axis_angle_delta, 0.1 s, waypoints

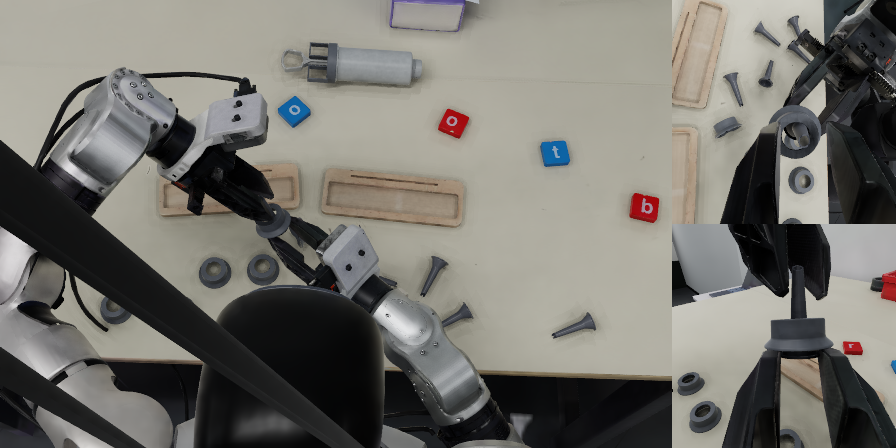R 268 50 145, 59 81 0, 81 -59 -3, 21. L 282 69 184, -19 -72 -67, -94 -5 33, 26. Camera -77 -31 955, 40 3 -91, 7 -100 0

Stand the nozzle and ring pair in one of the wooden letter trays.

right position: 0.1 0.0 0.0; rotation: 0.80 0.27 -0.53 0.2; gripper: 0.9
left position: -0.1 0.0 -0.1; rotation: -0.33 0.85 0.41 0.4; gripper: 0.0
